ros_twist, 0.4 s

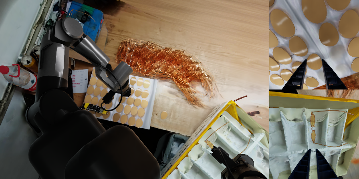R 362 -320 330, 24 0 -97, 96 15 23, 13. L 251 231 61, 0 0 -100, -14 99 0, 36. Camera 146 0 1135, 14 17 -97, 77 -64 0

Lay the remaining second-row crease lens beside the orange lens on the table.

right_twist: {linear: {x: 0.000, y: 0.000, z: 0.000}, angular: {x: 0.00, y: 0.00, z: 0.00}}
right_gripper: {position: 0.013}
left_twist: {linear: {x: 0.000, y: -0.002, z: 0.018}, angular: {x: 0.00, y: 0.00, z: 0.00}}
left_gripper: {position: 0.000}
